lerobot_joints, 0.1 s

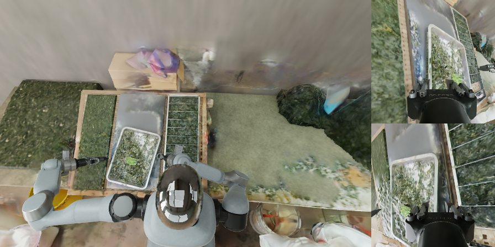R joints -31 75 -37 119 113 -6 75, 368 168 190, 40 54 -74, 2 -81 -58, 41. L joints 151 -11 -80 -67 -79 20 74, 342 520 179, 47 -71 -52, -35 -69 63, 41. Camera -128 -16 1388, 54 2 -84, 5 -100 1
{"right_j1.pos": -30.8, "right_j2.pos": 74.5, "right_j3.pos": -37.4, "right_j4.pos": 118.7, "right_j5.pos": 113.2, "right_j6.pos": -5.5, "right_j7.pos": 75.4, "right_grip.pos": 41, "left_j1.pos": 150.8, "left_j2.pos": -11.1, "left_j3.pos": -79.6, "left_j4.pos": -67.1, "left_j5.pos": -79.3, "left_j6.pos": 20.1, "left_j7.pos": 74.1, "left_grip.pos": 40}

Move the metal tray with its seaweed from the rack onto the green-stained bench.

{"right_j1.pos": -28.1, "right_j2.pos": 75.4, "right_j3.pos": -40.5, "right_j4.pos": 117.5, "right_j5.pos": 114.5, "right_j6.pos": -2.5, "right_j7.pos": 74.9, "right_grip.pos": 40, "left_j1.pos": 150.9, "left_j2.pos": -9.9, "left_j3.pos": -78.3, "left_j4.pos": -65.7, "left_j5.pos": -80.3, "left_j6.pos": 19.3, "left_j7.pos": 74.6, "left_grip.pos": 39}
